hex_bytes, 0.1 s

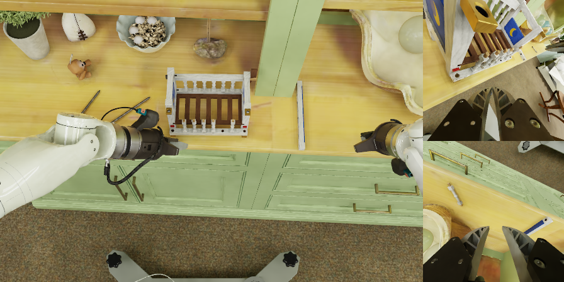R 384 953 430, -1 88 48, -95 14 -28, 23. L -69 990 419, 69 67 26, 70 -54 -46, 0. Camera 1048, 0 92 40, 100 0 0

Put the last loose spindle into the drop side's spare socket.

8656E784C7FE85D795B2680580B7FD800800800FFF
